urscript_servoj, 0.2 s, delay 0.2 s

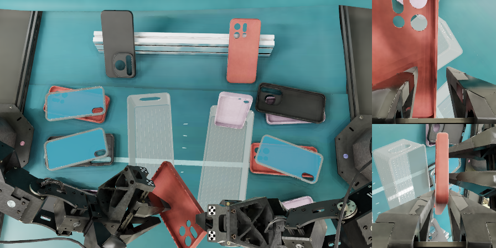R joints 32 -10 19 -31 44 -44, -159 -55 263, -1 72 -69, -1 69 72, 11. L joints -26 -5 24 33 31 -2, -151 29 205, -5 -73 -69, -71 51 -49, 28. Camera -158 -31 790, 28 3 -96, 4 -100 -2
servoj([0.5505, -0.1810, 0.3289, -0.5396, 0.7678, -0.7755]) # right
rq_move(215) # right
servoj([-0.4550, -0.0869, 0.4157, 0.5697, 0.5367, -0.0426]) # left
rq_move(151) # left

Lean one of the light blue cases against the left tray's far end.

servoj([0.5427, -0.2000, 0.3358, -0.5339, 0.7607, -0.7524]) # right
rq_move(255) # right
servoj([-0.4675, -0.2208, 0.4686, 0.5048, 0.6437, -0.0095]) # left
rq_move(149) # left
